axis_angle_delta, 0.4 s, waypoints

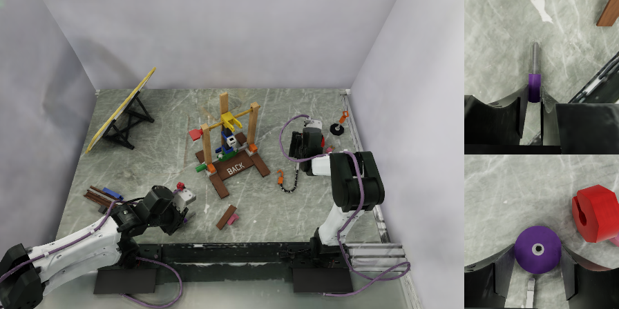R 409 -304 21, 79 -12 -60, -14 -99 1, 60. L 112 149 30, 33 -52 -79, -74 -66 13, 16. Camera -180 -11 963, 51 -2 -86, -1 -100 1

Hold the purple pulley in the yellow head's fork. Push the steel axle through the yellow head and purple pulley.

right position: 0.3 4.3 9.3; rotation: 0.94 -0.30 0.13 16.5; gripper: 1.9
left position: 3.4 -0.9 8.4; rotation: 0.27 -0.91 -0.33 15.6; gripper: 0.0
